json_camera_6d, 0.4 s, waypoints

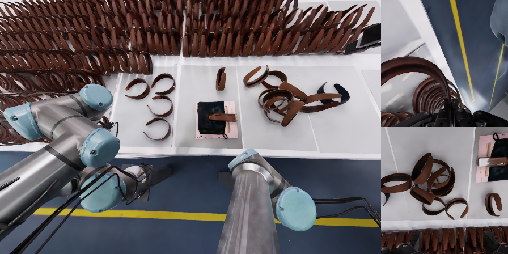R 398 -171 262, 7 -19 98, -100 -6 6, 87. L -492 19 516, -74 35 57, -31 58 -75, 5. Camera 644, -3 -30 -95
{"right": {"position": [0.398, -0.171, 0.262], "rotation": [-0.051, 0.979, 0.196, -0.996, -0.064, 0.060], "gripper": 0.087}, "left": {"position": [-0.492, 0.019, 0.516], "rotation": [0.594, 0.736, 0.324, -0.311, 0.582, -0.752], "gripper": 0.005}}

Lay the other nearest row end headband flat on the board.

{"right": {"position": [0.398, -0.171, 0.262], "rotation": [-0.051, 0.979, 0.196, -0.996, -0.064, 0.059], "gripper": 0.087}, "left": {"position": [-0.463, 0.018, 0.524], "rotation": [0.707, 0.708, 0.005, -0.511, 0.515, -0.688], "gripper": 0.000}}
